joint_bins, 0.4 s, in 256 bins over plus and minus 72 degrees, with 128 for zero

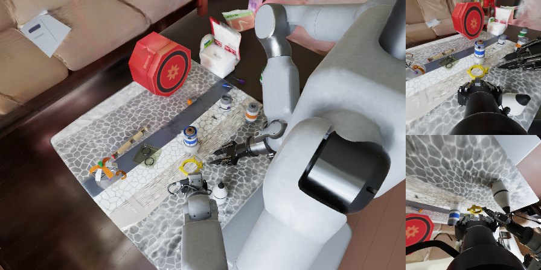R joints 5 77 -118 109 -98 -37 -70, 313 28 116, 66 38 -64, -49 87 0, 30. L joints 64 -39 23 -100 -34 11 -5, 341 114 61, 53 -49 -70, -67 -74 0, 18. Camera 28 449 992, 36 -46 -82, -79 -62 0

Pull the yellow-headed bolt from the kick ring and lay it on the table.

128 128 128 128 128 128 128 86 128 128 128 128 128 128 128 0
